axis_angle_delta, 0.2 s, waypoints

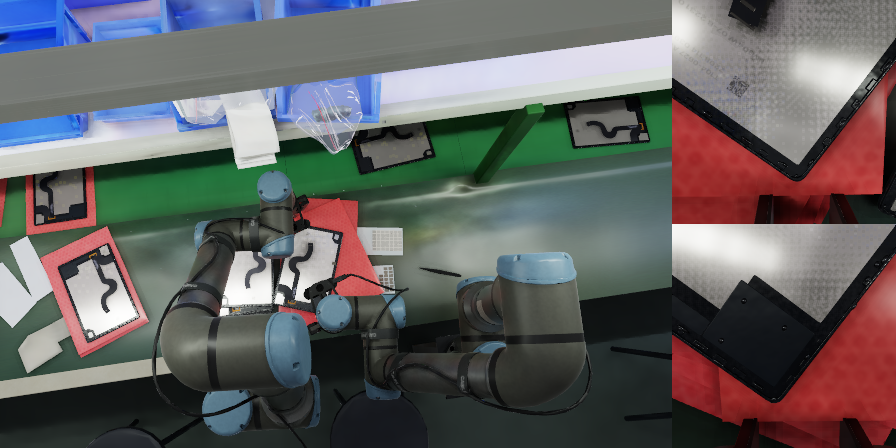R 167 42 22, 0 0 -100, 29 -96 0, 48. L 472 131 27, 0 0 -100, -29 96 0, 34. Camera 114 41 1422, 22 -3 -97, -14 -99 0

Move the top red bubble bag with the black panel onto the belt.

right position: 0.2 0.1 0.0; rotation: 0.74 0.48 0.48 0.1; gripper: 4.8
left position: -0.3 -0.2 -0.1; rotation: 0.07 0.34 0.94 0.7; gripper: 3.5
